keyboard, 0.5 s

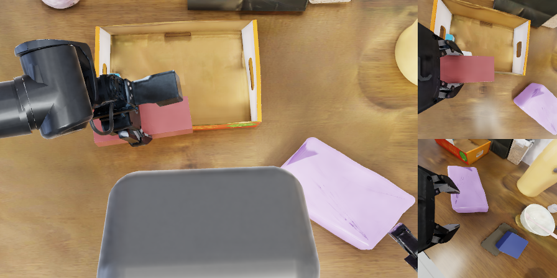R 354 953 14, -8 91 40, 65 35 -68, 77. L -128 971 249, 27 96 4, 15 0 -99, 65. Camera 1082, 0 98 21, 100 0 0

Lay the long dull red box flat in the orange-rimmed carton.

R> x1 L> d64 w31 e3 x11
